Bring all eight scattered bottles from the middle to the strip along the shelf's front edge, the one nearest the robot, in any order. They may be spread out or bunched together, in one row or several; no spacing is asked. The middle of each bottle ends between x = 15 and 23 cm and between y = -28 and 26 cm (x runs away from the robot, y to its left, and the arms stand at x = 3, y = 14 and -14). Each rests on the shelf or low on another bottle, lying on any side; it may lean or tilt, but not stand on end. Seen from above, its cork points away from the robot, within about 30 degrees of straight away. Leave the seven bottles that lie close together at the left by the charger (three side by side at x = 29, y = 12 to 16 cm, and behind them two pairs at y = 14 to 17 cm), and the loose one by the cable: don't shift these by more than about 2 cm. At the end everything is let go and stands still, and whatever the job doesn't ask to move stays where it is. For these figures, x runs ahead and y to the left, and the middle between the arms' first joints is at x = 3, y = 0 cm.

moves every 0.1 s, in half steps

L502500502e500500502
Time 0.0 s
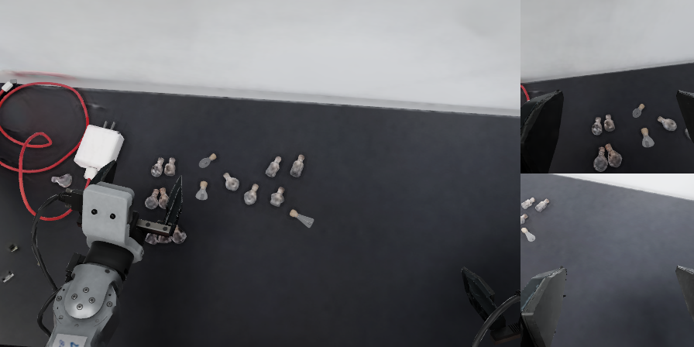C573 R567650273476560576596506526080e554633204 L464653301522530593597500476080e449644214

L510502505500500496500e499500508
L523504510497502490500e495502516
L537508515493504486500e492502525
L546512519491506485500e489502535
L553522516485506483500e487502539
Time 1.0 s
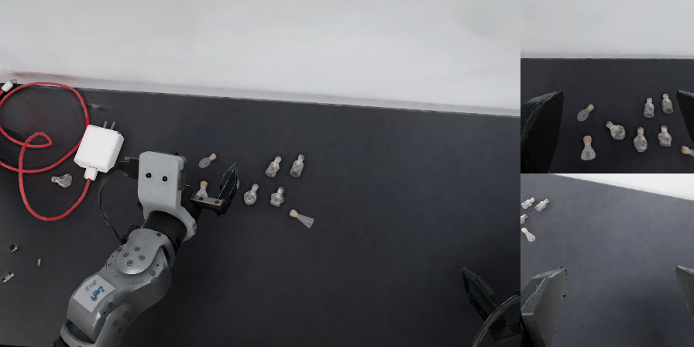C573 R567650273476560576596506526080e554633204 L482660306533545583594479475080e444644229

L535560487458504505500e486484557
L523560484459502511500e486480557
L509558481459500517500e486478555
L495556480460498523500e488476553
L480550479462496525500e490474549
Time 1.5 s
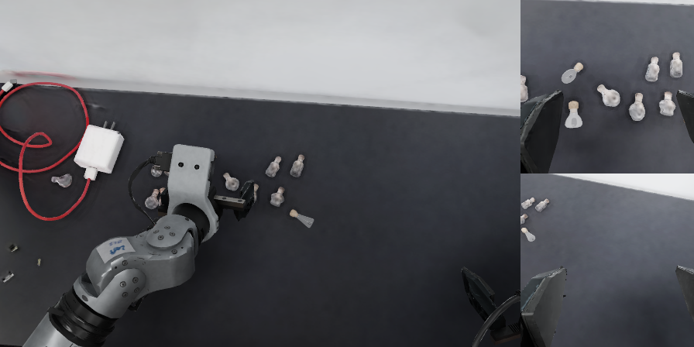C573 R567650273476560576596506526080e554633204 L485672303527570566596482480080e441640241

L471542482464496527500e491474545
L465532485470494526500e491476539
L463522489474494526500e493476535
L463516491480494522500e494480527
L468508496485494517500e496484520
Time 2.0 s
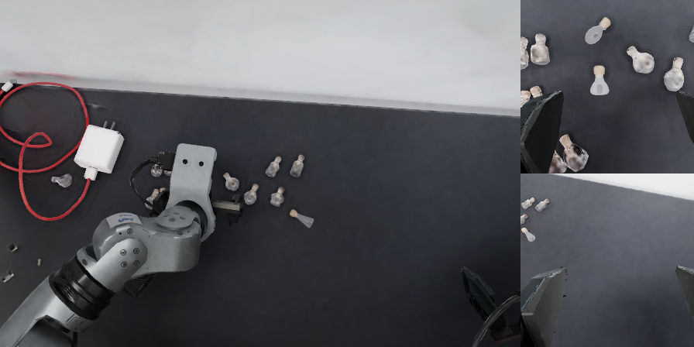C573 R567650273476560576596506526080e554633204 L480678299512585551599496484080e440635248

L476502502491494511500e497488514
L484496507496496506500e497492510
L491494511
L491492513
L491490513
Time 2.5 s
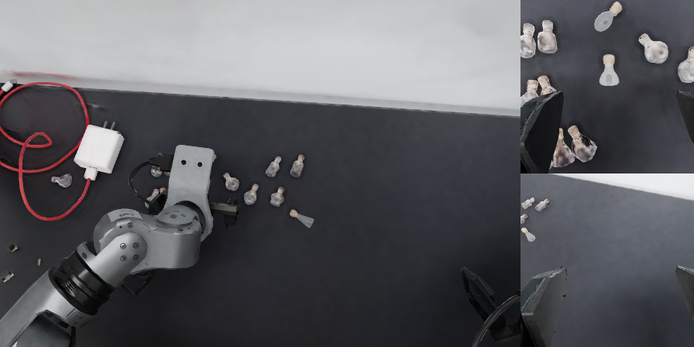C573 R567650273476560576596506526080e554633204 L478679298508588547599499485080e440634250

L493490513
L495492510
L497494508
L496496504
L498498502
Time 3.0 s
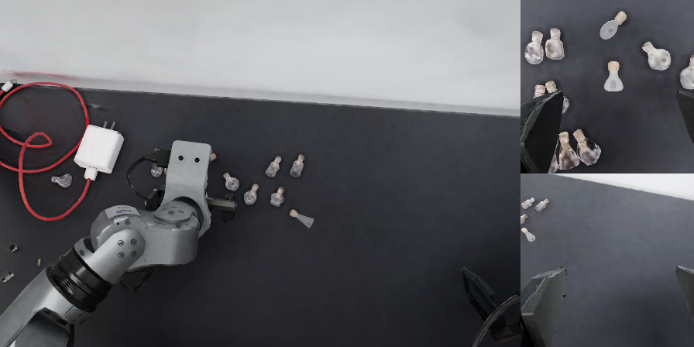C573 R567650273476560576596506526080e554633204 L477678299507587548599499486080e439634250

hold
hold
hold
L500504502500500500460
L500508504500500500460
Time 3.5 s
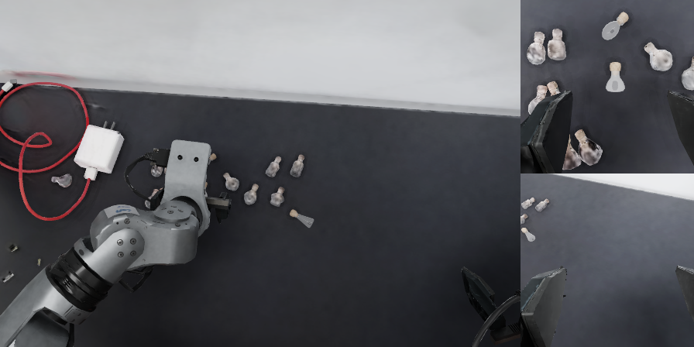C573 R567650273476560576596506526080e554633204 L477678300507587548599500487057e439634250

L500516506500500500465
L500522506502502500484
L500528504502502500494
L498532502
L498532500
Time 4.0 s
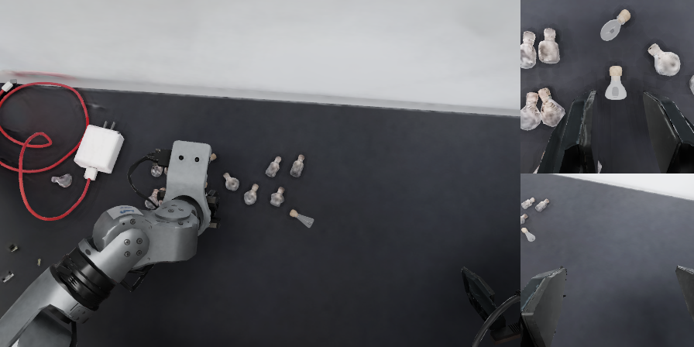C573 R567650273476560576596506526080e554633204 L477683301508587548599498486032e440634250

L498532496
L500524496
L498516496
L500510496
L500506496
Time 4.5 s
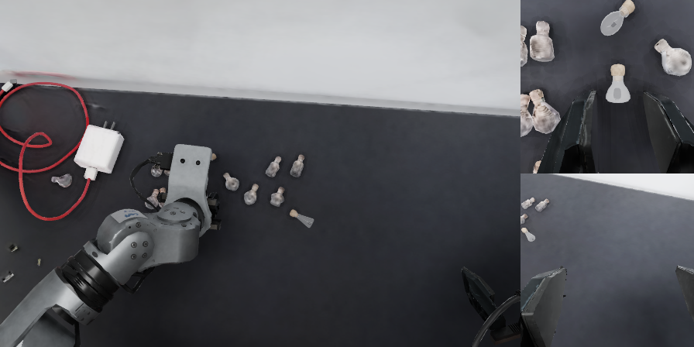C573 R567650273476560576596506526080e554633204 L477685301508587549599498486032e441635250

L498506496
L500506496
L500504496500500502468
L500504498500500502468
L500502498500500500482
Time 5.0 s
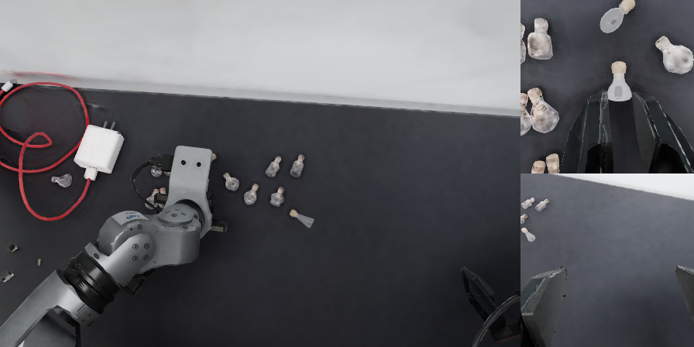C573 R567650273476560576596506526080e554633204 L477686301508587549599499486016e441635250

L500502498500500500485
L500502498500500500485
L498500498500500500485
hold
hold
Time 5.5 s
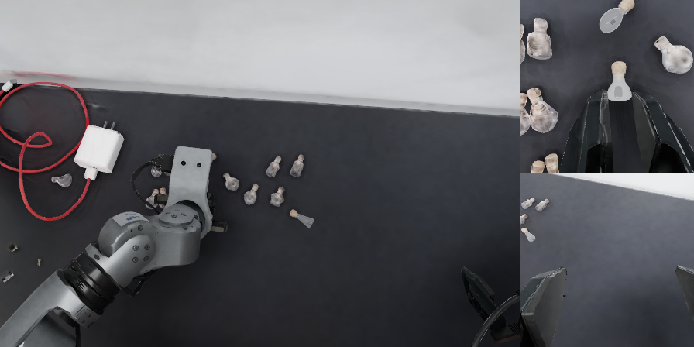C573 R567650273476560576596506526080e554633204 L477686301508587549599499486016e441635249

hold
hold
L500482498
L500464498
L501450464
L505446431500502498490
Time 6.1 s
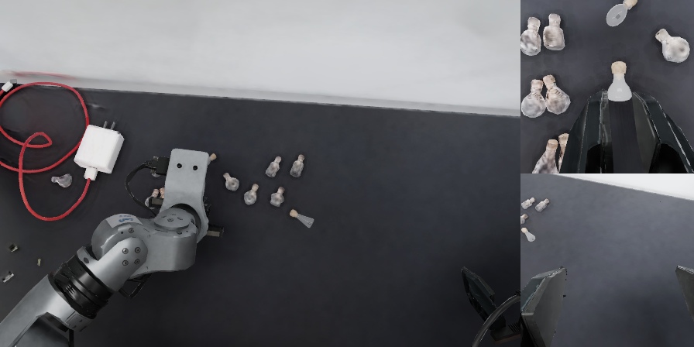C573 R567650273476560576596506526080e554633204 L475682296506588548599501486016e438635246

L508458391502504496490
L512470371504506496490
L512486371504506496490
L513492385508506495490
L507512413508504497490
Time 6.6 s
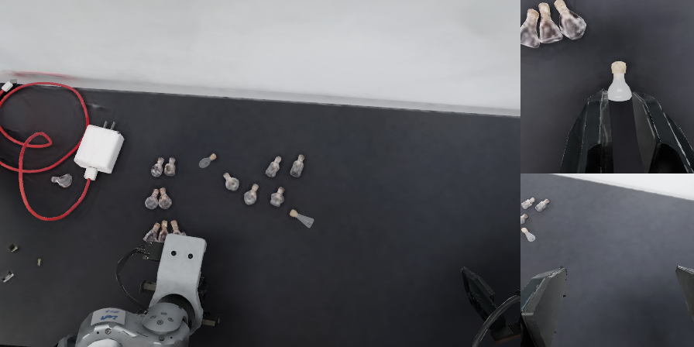C573 R567650273476560576596506526080e554633204 L476680268508588546599500483016e432638229

L507526433506502498490
L508532467506502498490
L507532485
L506522496
L506512494
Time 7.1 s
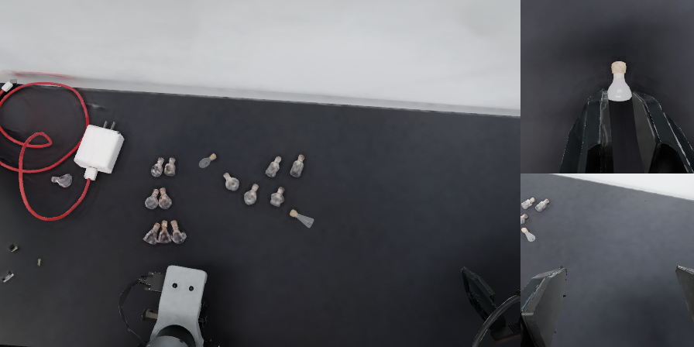C573 R567650273476560576596506526080e554633204 L476686263508587549598500482016e431638221

L506504494498502498514
L506500494498500498513
L505500492498500498510
L506500494
L506498496
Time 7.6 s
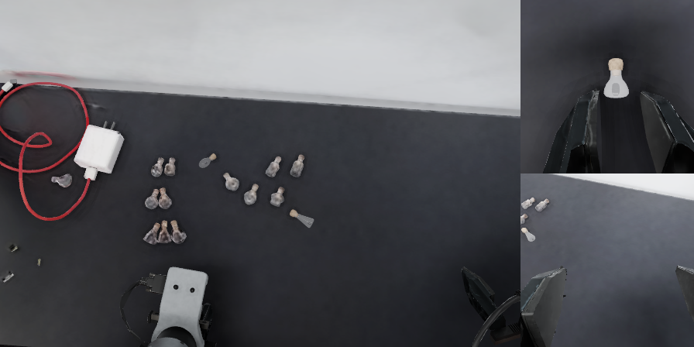C573 R567650273476560576596506526080e554633204 L476686262509587549598500482028e431638221

L504498498
hold
hold
hold
L500482500
L500464502
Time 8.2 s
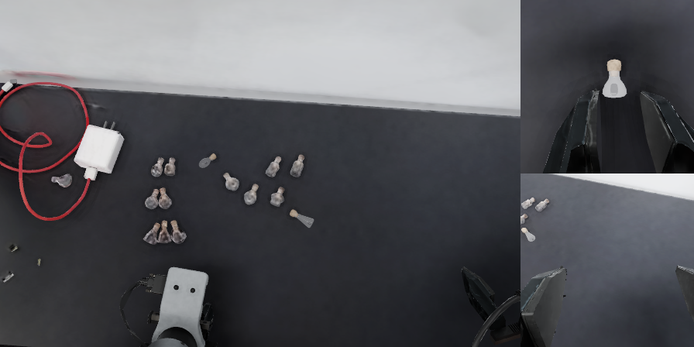C573 R567650273476560576596506526080e554633204 L477684262509587549598500482028e433638222

L511456533500482500500
L519458571500466500500
L530474608498444500505
L525492624494432502505
L524506627494428502505
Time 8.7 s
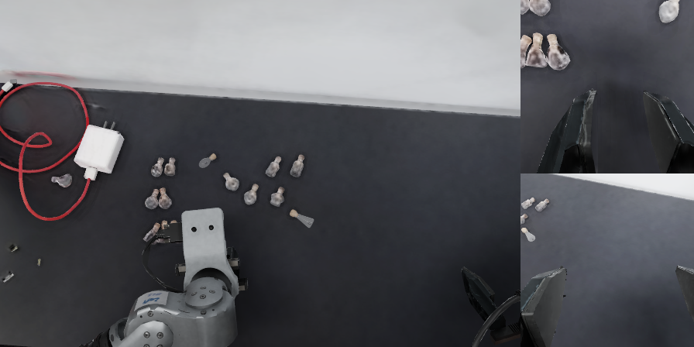C573 R567650273476560576596506526080e554633204 L485676282496586550599497514033e448643234

L517512621494428504500
L508514608497438508500e603476568
L507514594496446506500e591464563
Re500500500 L496512556498468506500e547472541
L493514539500478506500
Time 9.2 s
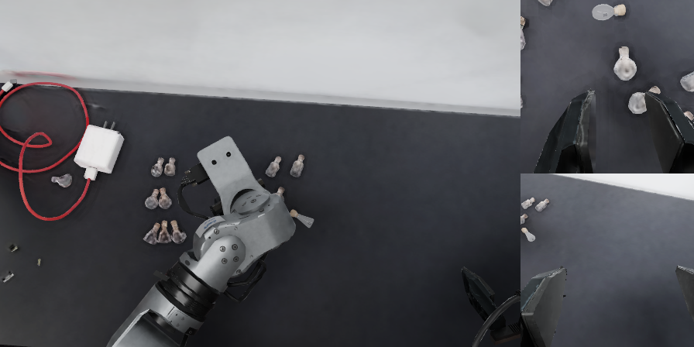C573 R567650273476560576596506526080e554633204 L488679300476588541586500551034e467639247

L503512534502482504500
L506502532504488502500
L503498518502494502500
L499494512
L501490512
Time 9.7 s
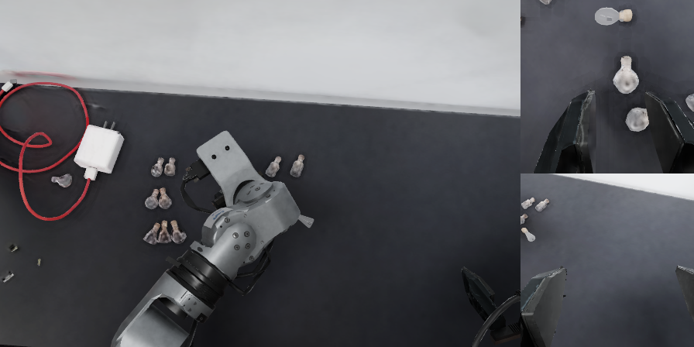C573 R567650273476560576596506526080e554633204 L488682303472588538582502557034e470637250

L503488514506502502500
L505486514506502502500
L503490510
L502494506
hold
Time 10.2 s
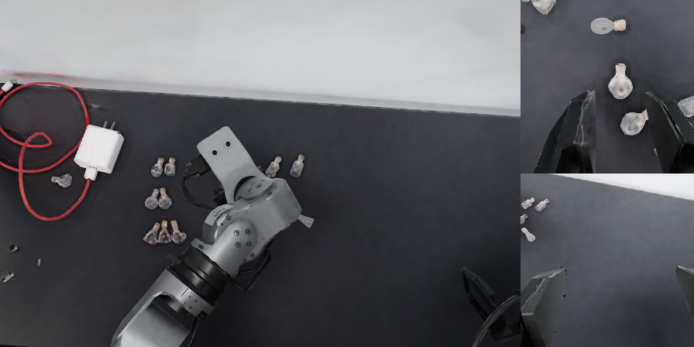C573 R567650273476560576596506526080e554633204 L488680304472587540582501557034e470636251

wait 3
L502512504489500493500
L500524506479498484500
L500534502477498484500
L498540496481498487500
L498530494490498495500
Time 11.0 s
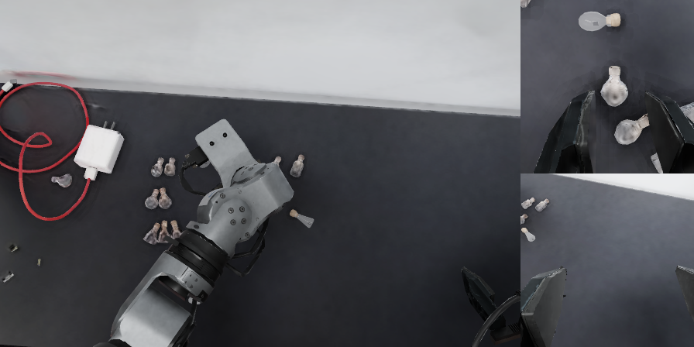C573 R567650273476560576596506526080e554633204 L489685306478592532583501556034e471633255

L498518496494498496500
L498508498
hold
hold
hold
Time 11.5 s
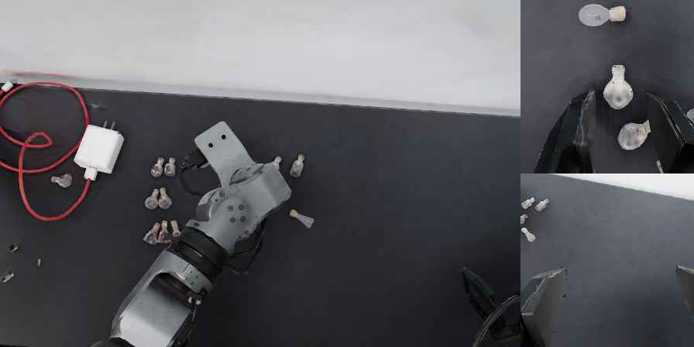C573 R567650273476560576596506526080e554633204 L488686305478593530583501556034e471633255

L500500500500498498466
L500500500500498500466
L498500500500500500480
L498500500500500500482
L502500500500500500482
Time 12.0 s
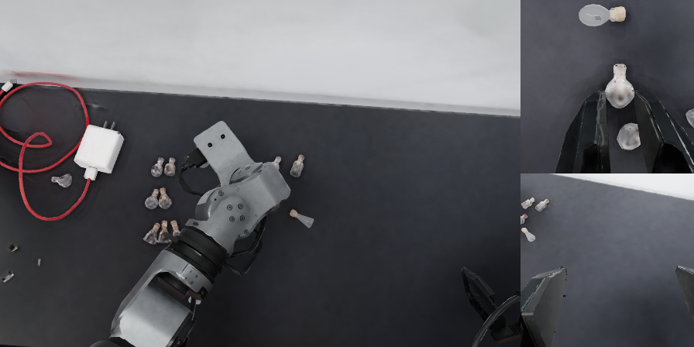C573 R567650273476560576596506526080e554633204 L488686305479593530582501557019e471633255

L500500498500500500482
hold
hold
hold
L498504498
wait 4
L500484500
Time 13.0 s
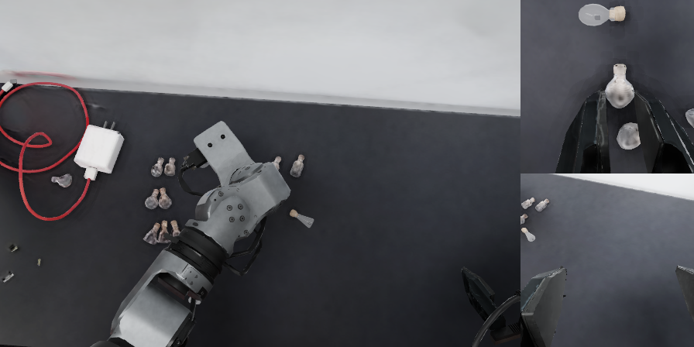C573 R567650273476560576596506526080e554633204 L488686305479593530582501557019e470633254

L500468500
L491454481500522498490
L479450459502544498490
L472456444504566498490
L479462439506578496490
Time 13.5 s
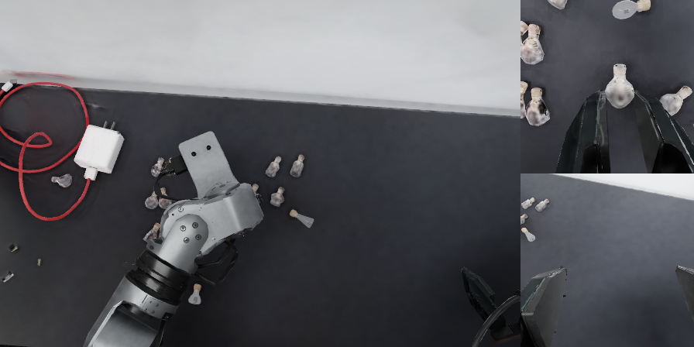C573 R567650273476560576596506526080e554633204 L482680297486593533593502535019e460639248

L481474433504584494490
L477482430502584496490
L476486428502584494490
L478492425500582494490
L474496424500580494490
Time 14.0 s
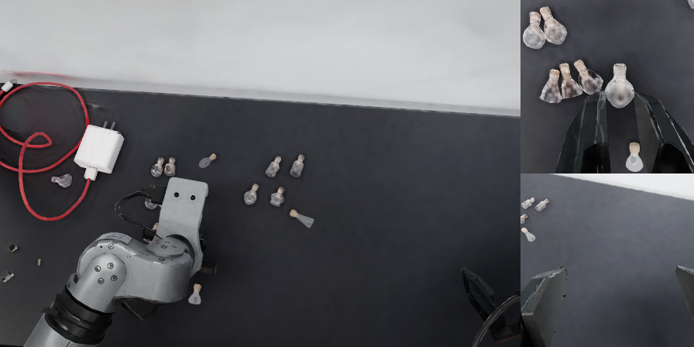C573 R567650273476560576596506526080e554633204 L474678282508593536597501476019e440639239

L472500424498580494490
L466506424500578496490e409450467
L457510431502576500490e404428471
L466524442504564500490
L483532455504552496490
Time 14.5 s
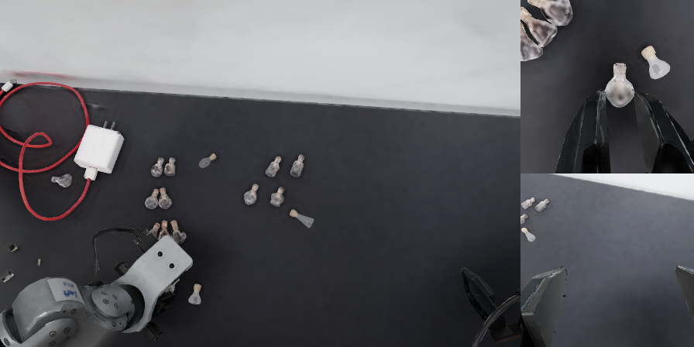C573 R567650273476560576596506526080e554633204 L466681265526594523569498428019e422629233

L495534480504528496490
L496530496504512498490
L500520502
L494510506
L494502504502498500514
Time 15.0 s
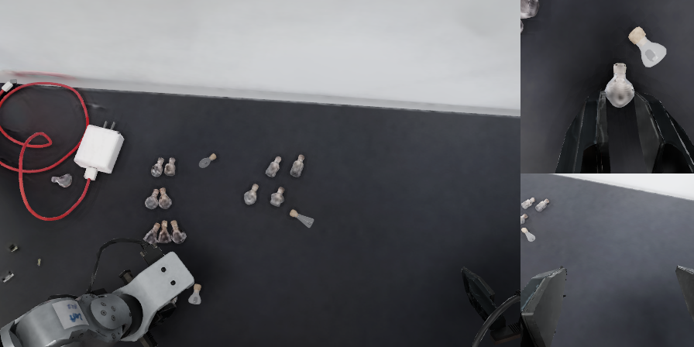C573 R567650273476560576596506526080e554633204 L467686263531593521562498421020e420626232

L492498505502496502513
L492498507502496502511
L492498505
L494498504
L494498506
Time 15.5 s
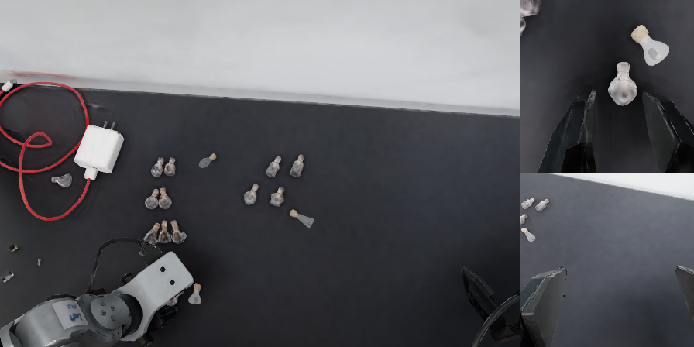C573 R567650273476560576596506526080e554633204 L466686264530593522562499421031e420626232

L496498504
L496498502
hold
hold
hold
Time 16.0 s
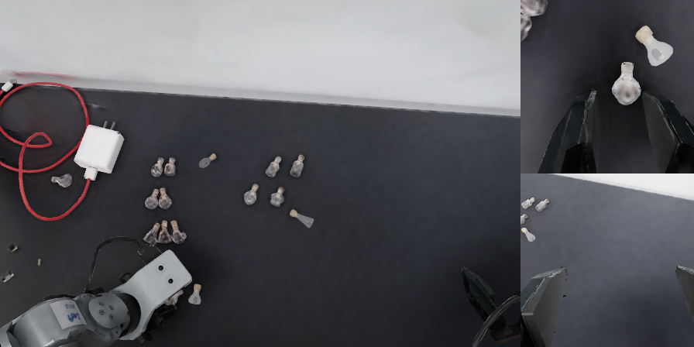C573 R567650273476560576596506526080e554633204 L466685264530593523563499422031e420625231

hold
L500484500
L502466498
L501464492509502487500
L501470486518504475500
L504480496520504478500
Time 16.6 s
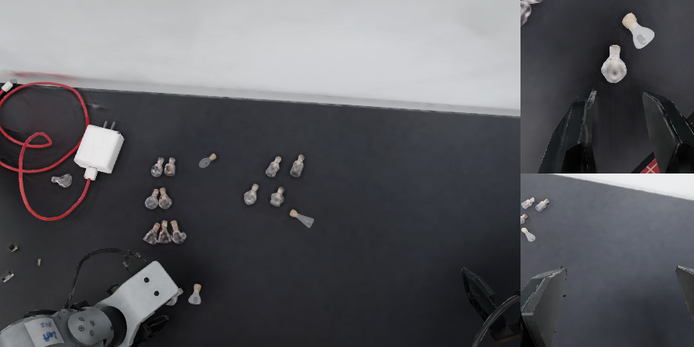C573 R567650273476560576596506526080e554633204 L464681260536590525563497422031e416621227

L513482517519504487500
L511490517510504493500
L502498506
L500500504
L496502502
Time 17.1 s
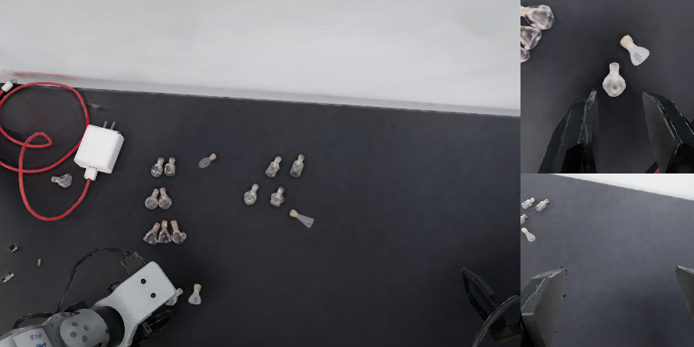C573 R567650273476560576596506526080e554633204 L466679262541586530562498421031e415619226

hold
hold
hold
hold
L504512504
L509526507500502500500
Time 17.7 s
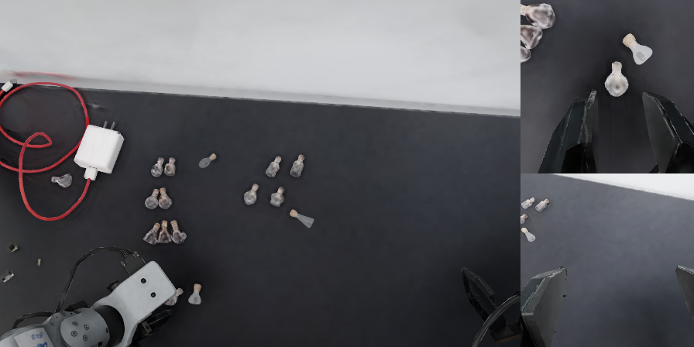C573 R567650273476560576596506526080e554633204 L466680263540587530561499421031e416620226

L508534505
L504536500
L502524498
L502514500
L504504502
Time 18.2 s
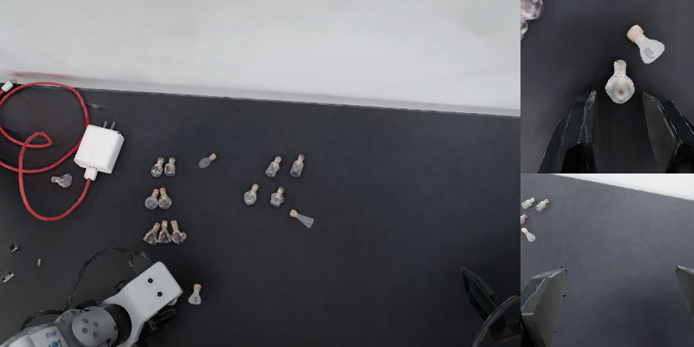C573 R567650273476560576596506526080e554633204 L466686263540587529561499421031e417623226

L506500502
L506498502
L504500500
L504498500
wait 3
L502500500500500500469
L502500500500500500469
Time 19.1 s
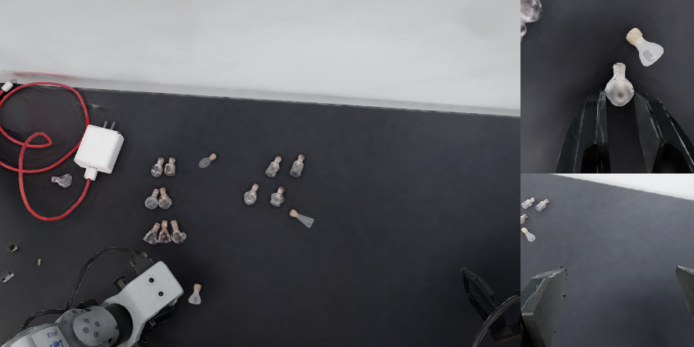C573 R567650273476560576596506526080e554633204 L467686263540587529561499421019e417623226

L502500500500500500482
L500500500500500500482
L500500500500500500482
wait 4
L500482500
L500464500
L470450504500476500490
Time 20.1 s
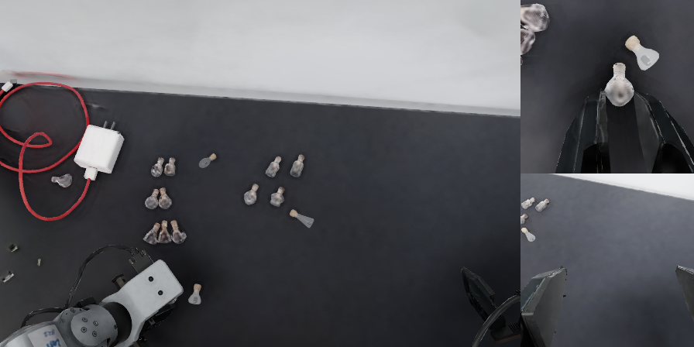C573 R567650273476560576596506526080e554633204 L466682264540587531561500421019e417621225

L440450505498452500490
L414466508500430498490
L407474523506422498490
L400492528506416498490
L392502530506416502490
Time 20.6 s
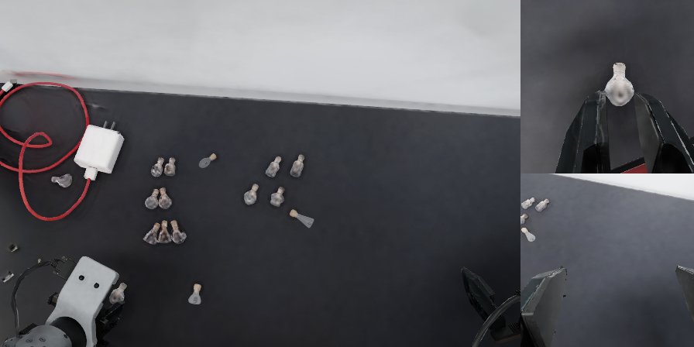C573 R567650273476560576596506526080e554633204 L448678264520587544592499461019e414615215

L409522523504430500490
L425538514502444502490
L454544505500468502490
L476540500498484502490
L488526497
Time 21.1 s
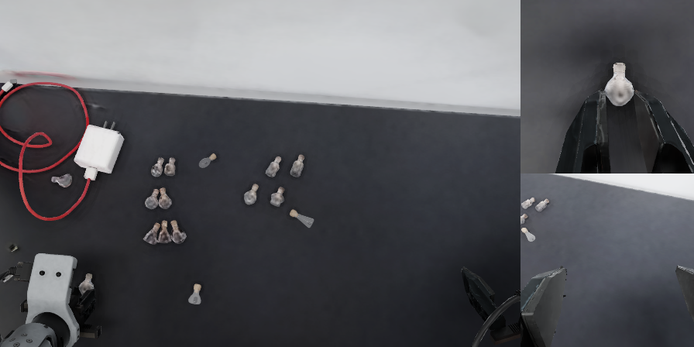C573 R567650273476560576596506526080e554633204 L438685267506587550600498491019e417619210

L492514495
L492504495500500502514
L494500496500500502513
L494500496500500502511
L492500497
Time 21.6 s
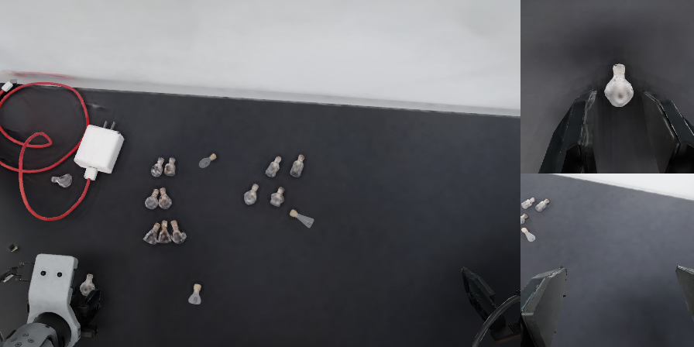C573 R567650273476560576596506526080e554633204 L438686267506586550600498491031e417620210

L494500496
L494500496
L494500498
L496500498
hold
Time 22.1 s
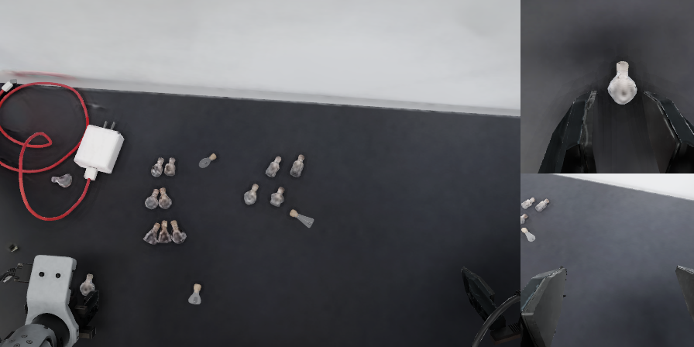C573 R567650273476560576596506526080e554633204 L437686266505587550600499491031e417619210

hold
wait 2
L500484500
L500466502
L531458518500504498500
L561458534500508496500
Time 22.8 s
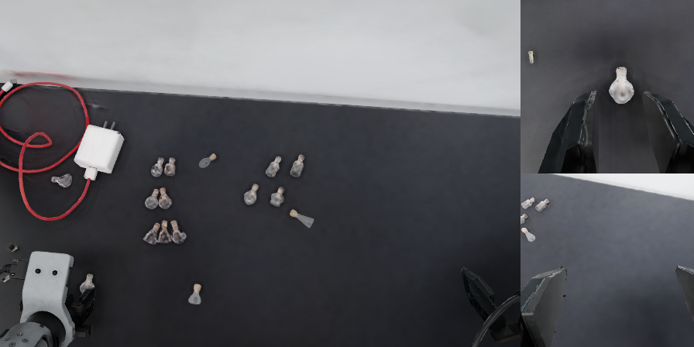C573 R567650273476560576596506526080e554633204 L438680269505586551599501489031e417619212

L598472549498514496500
L616488547494518496500
L630502546490522499500
L628512543488524501500
L628516545488526501500
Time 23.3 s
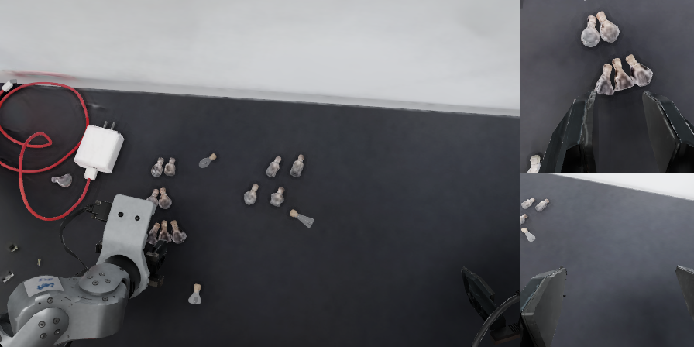C573 R567650273476560576596506526080e554633204 L464676284514585551597499476031e426632232

L626518547490524503500
L618518545490522503500
L608516544492522503500
L585514540496518504500
L575512538498516504500
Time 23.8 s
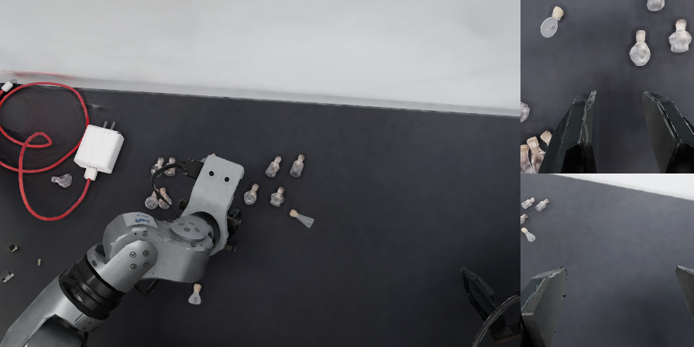C573 R567650273476560576596506526080e554633204 L488678295520587545592498462031e443636249

L556512530500512502500
L546512525500510502500
L527506514
L521496510
L515490507
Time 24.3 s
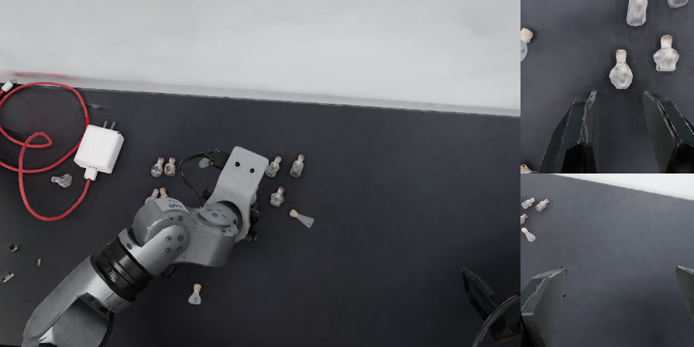C573 R567650273476560576596506526080e554633204 L493682297520588543591500458031e449635254

L515488507
L517486507504504496500
L517486507
L514490505
L508492503
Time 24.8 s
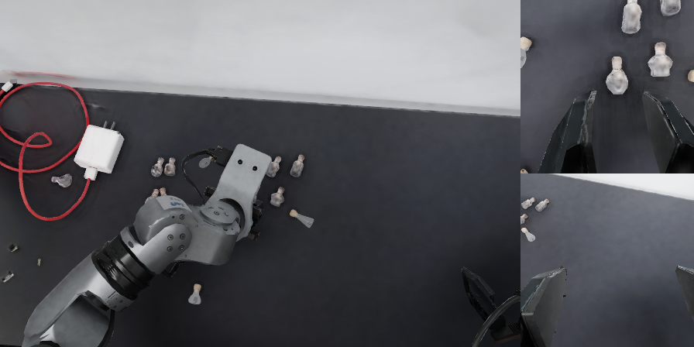C573 R567650273476560576596506526080e554633204 L494680298521587544590499457031e449634254

L504496502
hold
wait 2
L502512506500498500500
L505524510500496500500
L501534510
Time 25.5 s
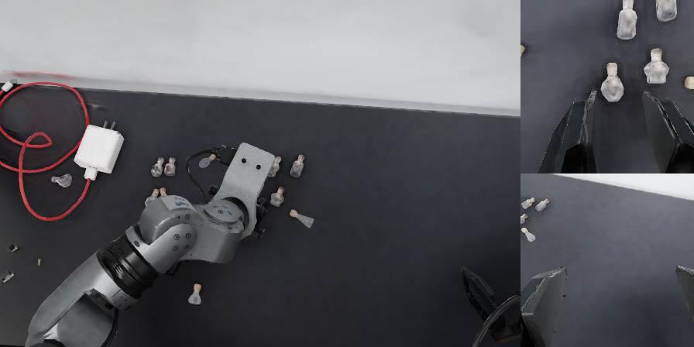C573 R567650273476560576596506526080e554633204 L495682299522587544591498458031e450634255

L496536506
L494526504
L494518502
L496510500
L496506500
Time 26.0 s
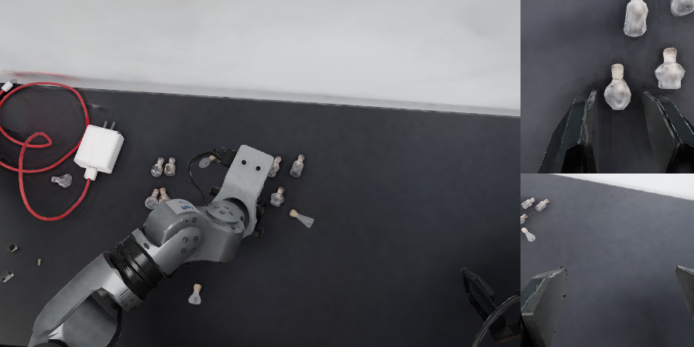C573 R567650273476560576596506526080e554633204 L495686300521587545591499459031e451635254

L498504498
L496504498
L498504498500498502469
L498504498498498502469
L498502498498498500483
